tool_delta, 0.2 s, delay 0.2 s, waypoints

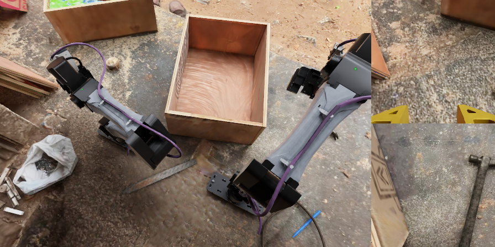R 345 553 325, 24 88 41, 88 -2 -47, 93. L -401 705 497, -48 51 71, 82 -2 57, 30. Camera 866, 0 92 39, 100 0 0

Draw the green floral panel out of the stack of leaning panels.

L504427522518533475499
